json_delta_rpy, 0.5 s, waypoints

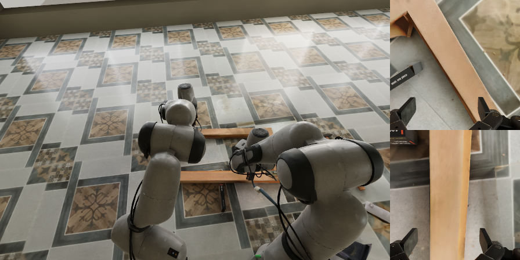R 415 -170 68, 0 0 -100, 100 6 0, 89. L 687 154 96, 1 -4 -100, 87 -49 3, 89. Camera -127 70 1091, 63 4 -77, 4 -100 -2

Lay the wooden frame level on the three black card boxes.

{"right": {"position": {"x": -0.1, "y": 0.0, "z": -0.1}, "rotation": {"roll": -0.1, "pitch": 0.1, "yaw": 0.1}}, "left": {"position": {"x": 28.1, "y": -17.5, "z": -27.3}, "rotation": {"roll": 2.0, "pitch": 0.8, "yaw": 31.0}}}
